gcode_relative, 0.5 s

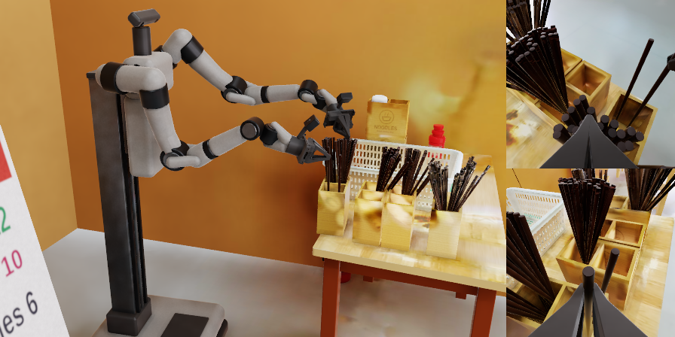R 665 -92 273, 89 31 -35, 28 -95 -12, 7. L 720 54 303, 43 -77 -47, -87 -49 -2, 0. Base. Camera 797 -1728 826, -21 92 -34, 98 22 0

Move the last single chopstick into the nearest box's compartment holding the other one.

T1 G91 G1 X0.0 Y-2.2 Z-10.3 A0.1 B0.3 C0.1 S28.3
